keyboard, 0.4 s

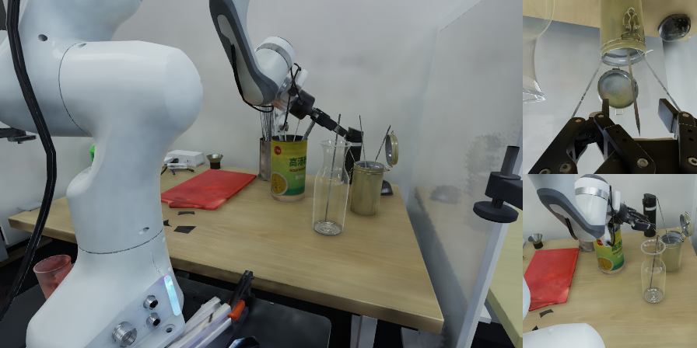R 234 127 808, 84 54 -3, 4 -2 100, 60. Camera 386, 0 31 95, 100 0 0

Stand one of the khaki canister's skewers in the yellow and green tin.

> x1
